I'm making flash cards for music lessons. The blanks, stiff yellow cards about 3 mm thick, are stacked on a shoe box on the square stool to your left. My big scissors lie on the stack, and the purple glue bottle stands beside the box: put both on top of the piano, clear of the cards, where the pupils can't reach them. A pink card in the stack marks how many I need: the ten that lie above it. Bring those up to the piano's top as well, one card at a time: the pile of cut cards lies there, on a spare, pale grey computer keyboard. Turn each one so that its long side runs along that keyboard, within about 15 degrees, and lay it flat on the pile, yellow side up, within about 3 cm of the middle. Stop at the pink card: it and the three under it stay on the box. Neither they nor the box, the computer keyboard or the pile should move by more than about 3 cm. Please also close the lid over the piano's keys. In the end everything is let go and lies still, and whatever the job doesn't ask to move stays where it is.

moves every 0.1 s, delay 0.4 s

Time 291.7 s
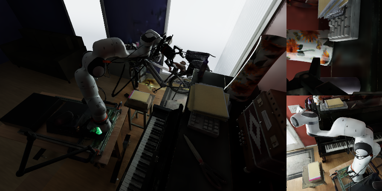C544 R565612441563531428464593509088e422602425

R493505512501498496500
R493505512501498496500
R493505509501498497500
R494504506
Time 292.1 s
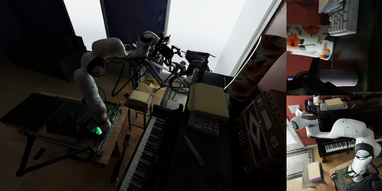C544 R563613445565529430466594507088e421601425

R495504504
R496503503
R496503503
R496504504
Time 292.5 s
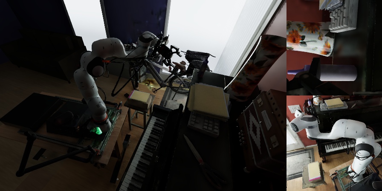C544 R562614448566528430467594506088e420601425

R496503503
R497502502
R499501500
hold
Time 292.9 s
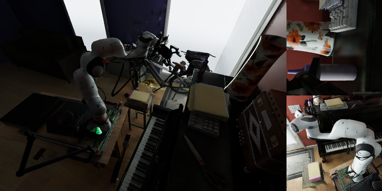C544 R562614448567528431468594507088e420601425

R501500498
hold
hold
hold
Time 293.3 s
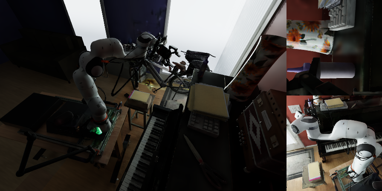C544 R561615449567527431469595507088e419601424

hold
R503513507499498503500e504501503
R507548524499494511500e510503508
R510602547499487524500e519506516
R505663568500480538500e531510523
R503633553499485531500e528509521
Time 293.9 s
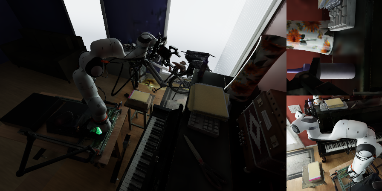C544 R561615448568527432469595507088e419601424

R488661557501482537500e535513522
R488609538502488527500e525509514
R467649547507483538500e533513513
R474606532506488528500e526510508
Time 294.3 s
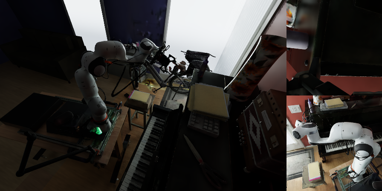C544 R563644462569542441449586501088e422602427

R448643542510485538500e536516508
R460601530508490528500e528512505
R434628540514488536500e537518505
R452589529511491526500e528514502
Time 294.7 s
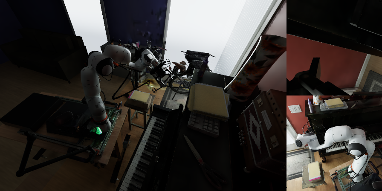C544 R557686477561564454425566493088e431605433

R429604537516491532500e535518500
R414604542521492534500e540522497
R432578533517494527500e532518496
R433567531518496525500e532519493
